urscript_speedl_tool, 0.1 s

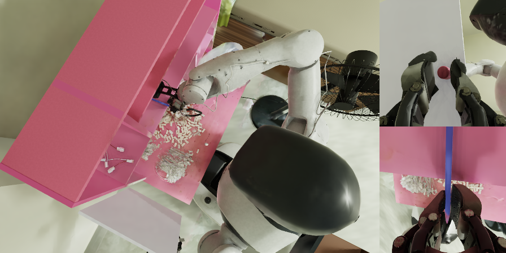R -76 839 232, -44 90 -3, 36 21 91, 7. L -68 673 -232, 9 -83 54, 99 3 -11, 17. Camera 1233, 0 99 17, 100 0 0

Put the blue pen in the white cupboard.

speedl(in_tool([-0.018, 0.002, -0.009, 0.00, 0.00, 0.00]), a=5) # right
rq_move(255) # right
speedl(in_tool([0.000, 0.000, 0.000, 0.00, 0.00, 0.00]), a=5) # left
rq_move(221) # left
